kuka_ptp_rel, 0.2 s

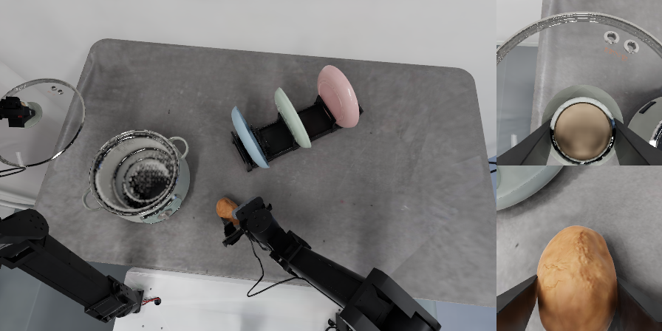R joints 53 105 41 27 -6 19, 252 57 32, 37 69 -62, 66 -67 -34, 58. L joints 38 124 149 -90 17 31, 401 542 272, 46 2 -89, 4 -100 0, 46. Camera 157 -5 812, 30 4 -95, 10 -99 -1

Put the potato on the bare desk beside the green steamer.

R: PTP_REL {A1 0.01, A2 0.09, A3 -0.05, A4 0.56, A5 0.12, A6 -0.11}
R: GRIP(24.4)
L: GRIP(0.6)
